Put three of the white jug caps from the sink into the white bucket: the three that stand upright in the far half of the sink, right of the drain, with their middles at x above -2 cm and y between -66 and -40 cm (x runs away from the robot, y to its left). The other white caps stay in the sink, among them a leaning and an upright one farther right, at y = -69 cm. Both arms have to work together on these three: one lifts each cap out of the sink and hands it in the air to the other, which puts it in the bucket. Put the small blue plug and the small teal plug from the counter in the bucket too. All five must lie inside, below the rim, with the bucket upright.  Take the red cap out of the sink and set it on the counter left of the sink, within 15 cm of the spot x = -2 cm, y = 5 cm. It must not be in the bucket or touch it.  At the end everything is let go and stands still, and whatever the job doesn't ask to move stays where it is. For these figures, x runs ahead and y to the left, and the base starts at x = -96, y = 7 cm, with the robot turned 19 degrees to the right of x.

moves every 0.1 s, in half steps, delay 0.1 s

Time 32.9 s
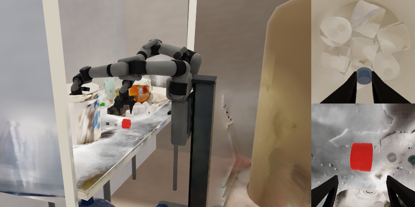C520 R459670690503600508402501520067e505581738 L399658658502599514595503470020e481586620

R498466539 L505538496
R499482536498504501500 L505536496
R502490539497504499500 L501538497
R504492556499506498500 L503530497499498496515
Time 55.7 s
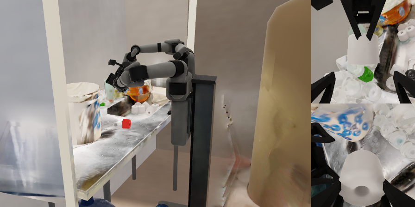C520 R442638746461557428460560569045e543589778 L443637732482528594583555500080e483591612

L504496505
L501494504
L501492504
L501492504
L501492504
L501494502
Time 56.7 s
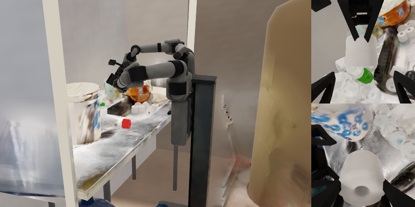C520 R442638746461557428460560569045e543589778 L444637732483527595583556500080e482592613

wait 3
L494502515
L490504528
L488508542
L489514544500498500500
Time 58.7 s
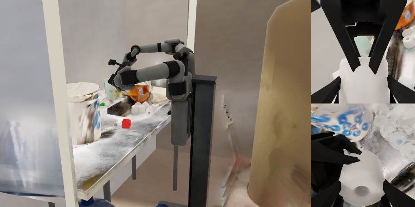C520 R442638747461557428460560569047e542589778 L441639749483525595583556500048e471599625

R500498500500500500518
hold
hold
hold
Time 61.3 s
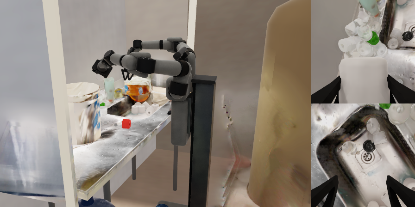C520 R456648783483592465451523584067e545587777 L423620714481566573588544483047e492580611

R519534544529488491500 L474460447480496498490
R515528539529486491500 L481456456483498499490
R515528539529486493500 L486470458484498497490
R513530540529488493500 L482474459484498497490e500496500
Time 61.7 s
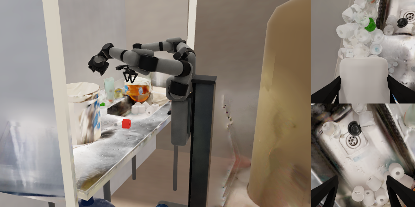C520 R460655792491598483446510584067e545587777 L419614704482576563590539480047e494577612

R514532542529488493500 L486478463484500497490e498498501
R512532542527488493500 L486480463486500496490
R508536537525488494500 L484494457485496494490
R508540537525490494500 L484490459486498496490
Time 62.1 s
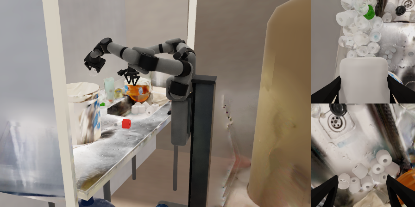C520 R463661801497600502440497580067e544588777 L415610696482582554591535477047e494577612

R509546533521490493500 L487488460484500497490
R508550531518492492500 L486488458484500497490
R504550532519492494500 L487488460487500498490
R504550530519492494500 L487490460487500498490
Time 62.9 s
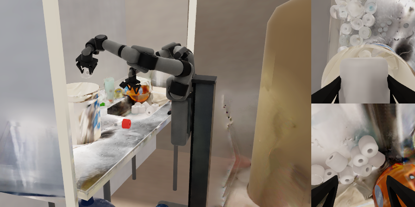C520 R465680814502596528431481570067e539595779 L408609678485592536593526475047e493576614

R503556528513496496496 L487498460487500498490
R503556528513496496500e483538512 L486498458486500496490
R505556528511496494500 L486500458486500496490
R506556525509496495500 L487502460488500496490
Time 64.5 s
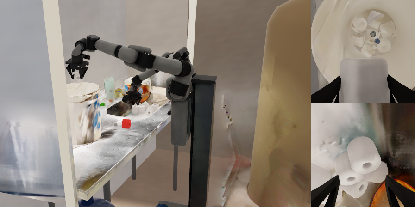C520 R467706826505591540428476565064e531611782 L400611658488598516595516473047e491575618

R498506507 L503494495
L504496501
R496496501 L504496501
R497496503 L504494499
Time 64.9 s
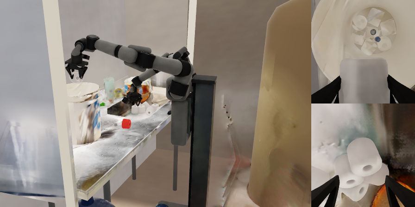C520 R467707827505592540428476565064e530612782 L399611657488598514595516473047e491575619

R497498503 L504494499
R499498503 L502494499
R498498501
hold
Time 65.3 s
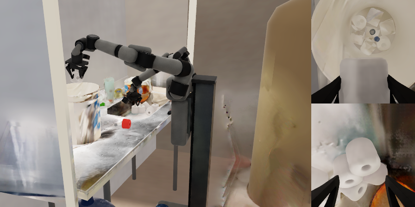C520 R467707827505591541427475564064e530612782 L400610657488598514595515473047e491575619

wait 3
R501504504 L492518501498508501490
R502508506502500499500 L483536499496516501490
R500512506 L475550500494518502490
R500512506 L472560497492518502490
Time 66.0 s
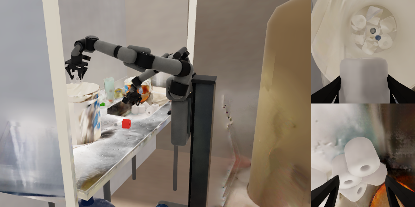C520 R467708828505591541428475564064e530613782 L398613657488599512592515465047e489576619

R498514507 L473558501492518502490
R499514509 L475558500494518502490
R500514506 L479560501496514501490
R499514504 L484562501498510501490
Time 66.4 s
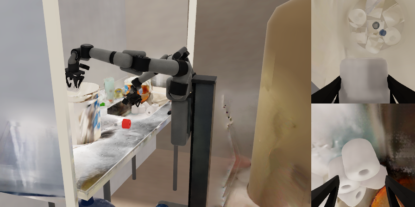C520 R466711830505591541427475564064e529615782 L393624657488599508587514452047e485580619

R499512504 L490562501499506503490
R499512504 L494566500498504501490e492510502
R499512504 L498566501e494510502
R499512504 L498560501
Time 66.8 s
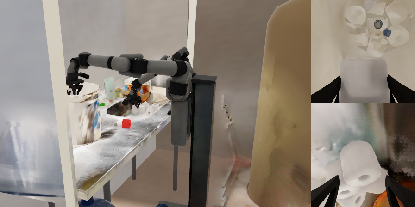C520 R466713831505591541427475564064e528617782 L391636656488599506584514448047e483583619

R501512504 L500558506
R501512504 L503566503
R499512504 L501568496
R500512506 L501566496
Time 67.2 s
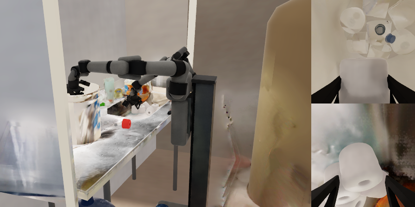C520 R467716832505591541427475564064e527618782 L391646658487599507583514447047e481586619

R499512504 L501562496
R501512504 L501560496
R499512504 L501556496
R499512504 L501554496
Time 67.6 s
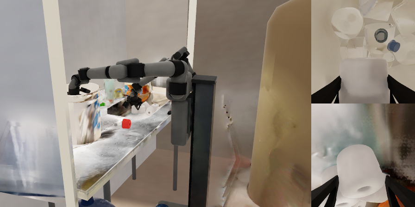C520 R467718833505591541427475564064e527620782 L391657658488599508584515447047e480589619

R501506502502500499468 L501534497500498500514
R499502498501500497468 L501516497500498500511
R497500499500498500480 L500506500502500499508
R499500496500500500483 L499504498
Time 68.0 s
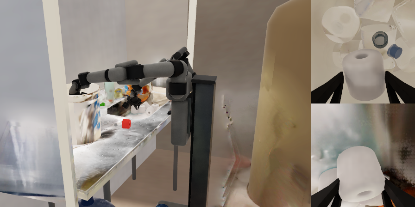C520 R466719834505591542427474564049e526621781 L391662657488599507584514447057e479591618

R503502497499500498484 L499504498
R503502497497500499484 L500504500
R499488490 L498472501
R499474485 L498440501
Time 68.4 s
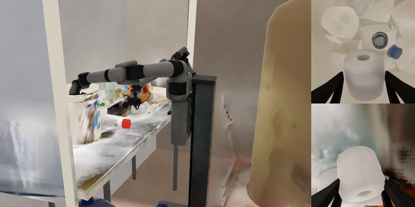C520 R466719834505591542427474563049e526621781 L391663657488599507584514447057e479590618

R498472486 L500444500
R499468492 L498436501
R504468492 L501432497
R503470489 L501432496
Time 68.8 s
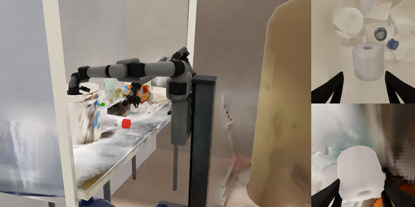C520 R465714831504591542427474563048e527618781 L391653657488599507584514447057e480588619

R500466487 L500422500e511484494
R502466487 L502424499e510484497
R503468489 L500436494
R501466489 L502438493
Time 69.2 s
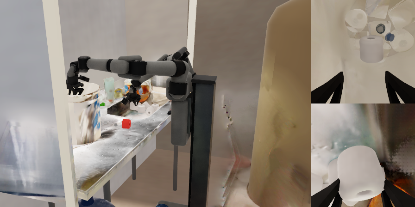C520 R465709829504591542427474563048e529614781 L391638657488599508584515448057e482585619

R503468489 L502432499
R501472489 L502432506
R502480493 L502456506
R504484492 L503470501
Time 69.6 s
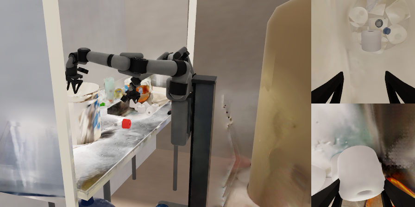C520 R464703827504591542427474563048e530610781 L391626657488599508584515448057e483582620

R506484492 L503470501
R504484492 L500466500
R503484495 L501470502
R505488496 L503478501e506484517
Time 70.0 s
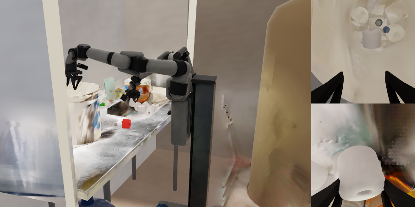C520 R464701825504591542427474563048e531609781 L391621657488599509584514448057e483581622

R505490496 L502480499e508484516
R505492496 L503478503
R503490495 L504478507
R504490494 L504480505
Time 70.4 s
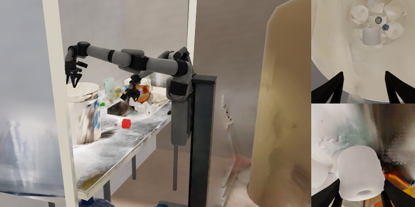C520 R464700825504591542427474563048e531608781 L391618656488599507584514448057e483580624

R503492497 L503484503
R504496499 L503490501
R506498500 L503494501
R506498500 L503496501
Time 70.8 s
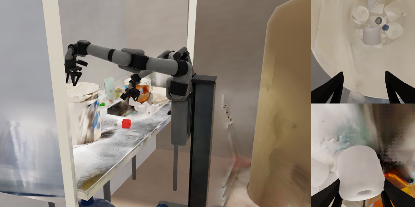C520 R464699825504591542427474563048e531607781 L391617656488599508584514448057e483579625

R506498500 L503496501
L503496501
L503496501
L501496502
L501496502
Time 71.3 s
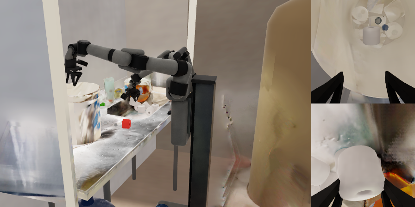C520 R465699824504591542427474563048e531607781 L391616656488599507584514448057e483579625

hold
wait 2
R498472486494504502490 L512496517505500503500
R495446472487506504490 L523494532511500503500
R490450482491504505490 L516494524508500504500
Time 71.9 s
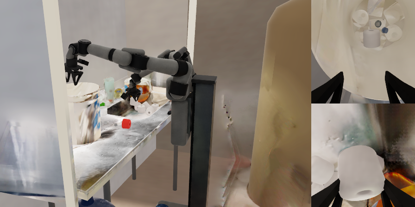C520 R466697822506592538428477566048e532605781 L393616660488599510583515447057e484579624

R491448486491504505490 L514496512507496502500
R496444474485506505490 L520498521511496503500
R494442475487506504490 L519498525511498503500
R487434479487506506490 L519494525509498503500
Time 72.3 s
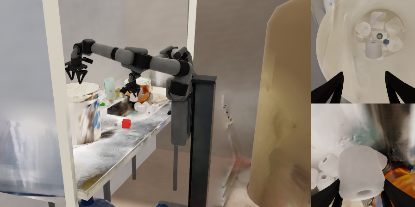C520 R465687817505595530431482570047e536599780 L397615665487598517583520448057e487577621

R490436470483508506490 L521496525511498503500
R489444474485506507490 L520496523509498503500
R487442473485506507490 L518496523509498503500e520488496
R489442461483508506490 L521496527511498503500e522488495
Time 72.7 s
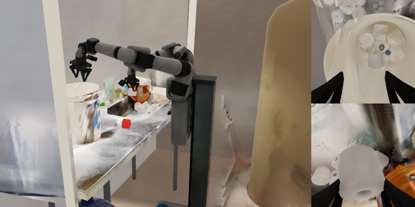C520 R464676812503598519435488575047e539594779 L402614671486596524582524449057e490576619

R488448464485508505490 L519494525511498503500
R482448459484508508490 L522492529511498503500
R484452452479510507490 L524496528513496502500
R486464463485506505490 L518500522509498501500
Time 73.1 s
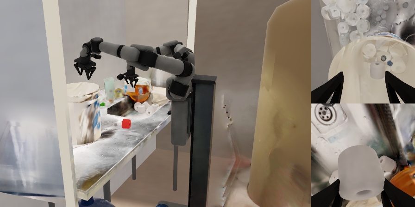C520 R462666803501600506441496581047e541591778 L407613678485594532582530451057e494574618

R484466465485506505490 L519496525509498503500
R485468454481508506490 L525496532514498504500
R482468451481508506490 L533498542516500503500
R481468454483506506490 L530498539516498503500
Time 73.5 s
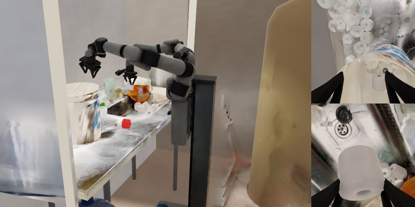C520 R460660795498600493446505584047e541589777 L412612686484590540581535453057e497573616

R481476456483508506490 L530502539518496503500
R481480454483508506490 L530504539518498503500
R481482456485506505490 L530508539518498503500
R480484458485506505490 L529510537518498503500
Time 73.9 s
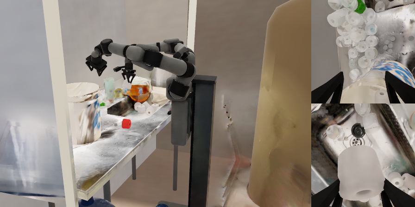C520 R457654785494598480451514586047e541588777 L419611696483584551580543457057e499573614

R480486458485506505490 L529514537517498501505
R480486458485506505490e492512509 L525516538518498503505
R482486458485506505490e492514509 L525520538518498503506
R484490459484506503490 L527526537517498501500
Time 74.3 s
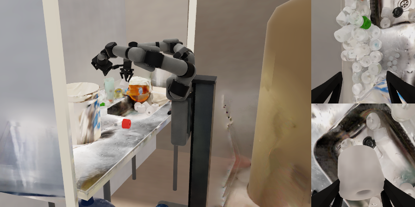C520 R453650776489594469454523586047e539589777 L426613705482576562578550462061e500574612

R486488463484508503490 L525528538518498503505
R483486461485508505490 L525534536518498503500e486518488
R481482460485508505490 L524536534519498500505e481520487
R482486459485508505490 L520536536519498500500
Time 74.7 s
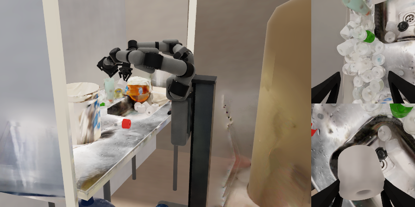C520 R451647768485590458458532585047e538591778 L432618714481567571577556469066e499575611

R482488459485508505490 L518536534518498503506
R482488459485508505490 L525540538519500500505
R482486459485508505490 L528542539519502500506
R482486459485506505490 L528542539517502501500
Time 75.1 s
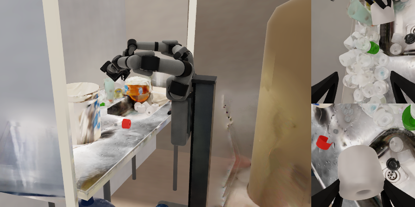C520 R448644759479583449462541583047e537592779 L436623721478556580576561478072e496578610

R488492477492504502490 L516528522510500499500
R487492481494504502490 L515524520509502501505
R486490477490504503490e496490493 L514522523511500503505
R486490475490504503490e498490492 L518530522509500501500
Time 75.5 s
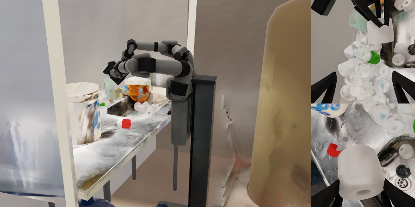C520 R447642752477579443464548580047e537593779 L439627727478548585575564483077e492581612

R489490493497504503490 L515522514
R490492495497504505490 L510514511504500501500
R487492494497504505490 L508514512506500500500
R489492491497502503490 L510520511506502500500
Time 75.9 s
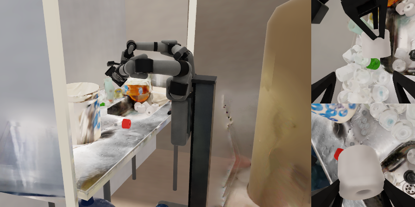C520 R445641749475576440464551578047e536592778 L441630730478544587575565486078e489582613

R491494492497502503490 L509518510
R491494492 L509516510504500501500
R492496494499504503490 L509514510
R491496497 L509516508504500501500
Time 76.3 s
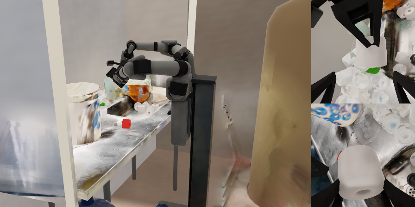C520 R445639747473574438465553577047e536592778 L443632733479541589574566488078e487584614

R492496501 L505510503e489512497
R494498500 L504510499
R494498502 L499504498
R494500502 L494502496
